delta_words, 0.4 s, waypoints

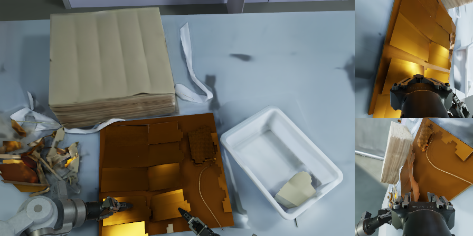R 21 978 233, -61 39 69, 42 90 -14, 46. L -147 996 260, 66 69 28, 64 -72 26, 0. Camera 1027, 0 87 50, 100 0 0

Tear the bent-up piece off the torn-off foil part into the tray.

R left 2 away 2 cw 1 close 46 L left 4 down 5 near 1 tipleft 1
